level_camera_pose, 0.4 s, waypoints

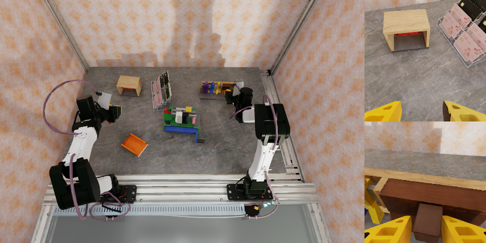R 279 872 692, -15 36 92, 99 1 16, 27. L -314 782 521, 22 57 79, 96 -1 -26, 37. Camera 953, 1 87 49, 100 -1 0
R570718423485536592599501516027 L422696380522557579596499474037

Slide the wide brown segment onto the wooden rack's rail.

R570716420486536592599501515036 L422696380523557579596499473038
